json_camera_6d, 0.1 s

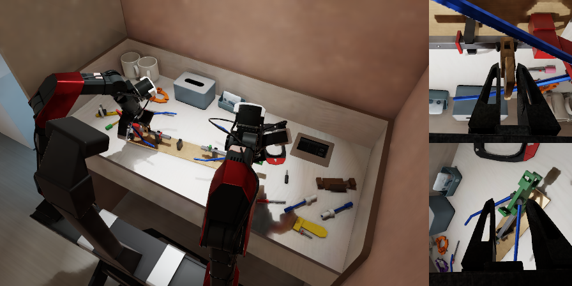R 131 2 872, 34 0 94, 19 98 -7, 28. L -257 -68 1075, 10 39 92, -94 -27 22, 13. Camera 854, 0 -67 -74
{"right": {"position": [0.131, 0.002, 0.872], "rotation": [0.920, -0.203, -0.334, 0.192, 0.979, -0.066], "gripper": 0.028}, "left": {"position": [-0.257, -0.068, 1.075], "rotation": [-0.336, 0.881, -0.333, -0.936, -0.274, 0.220], "gripper": 0.013}}

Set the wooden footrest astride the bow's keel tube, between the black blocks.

{"right": {"position": [0.131, 0.002, 0.872], "rotation": [0.920, -0.203, -0.334, 0.192, 0.979, -0.066], "gripper": 0.028}, "left": {"position": [-0.257, -0.062, 1.080], "rotation": [-0.338, 0.877, -0.341, -0.936, -0.276, 0.217], "gripper": 0.000}}
